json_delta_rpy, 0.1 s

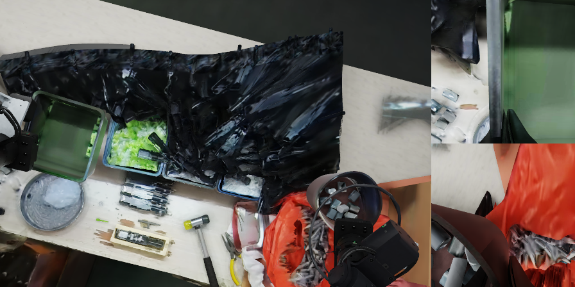R 424 -506 204, 47 -36 -81, -88 -26 -40, 14. L 465 182 185, 44 -7 -89, -2 -100 7, 3. Camera 348 -131 890, 27 -8 -96, 19 -97 13

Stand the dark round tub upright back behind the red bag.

{"right": {"position": {"x": 3.0, "y": -15.9, "z": 1.5}, "rotation": {"roll": 0.0, "pitch": -0.7, "yaw": -1.5}, "grip": 0.08}, "left": {"position": {"x": -0.8, "y": 1.8, "z": -11.2}, "rotation": {"roll": -0.3, "pitch": 2.5, "yaw": 0.4}, "grip": 0.00}}
